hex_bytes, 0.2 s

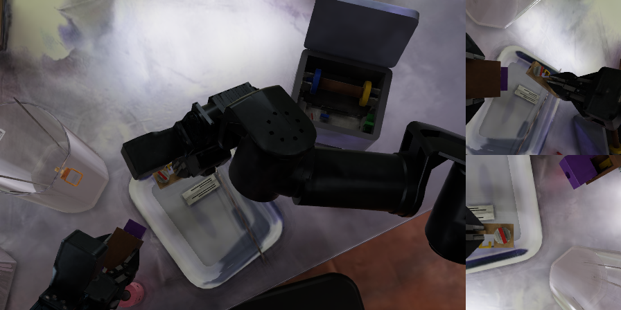R -79 902 161, -33 93 -17, -45 0 89, 4. L -167 843 22, 31 77 55, 87 -1 -49, 37. Camera 1006, 0 98 19, 100 0 0

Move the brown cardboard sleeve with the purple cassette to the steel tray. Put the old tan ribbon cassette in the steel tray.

8377FF8FA8358077B7FFF88989B8447697F88CAFFF
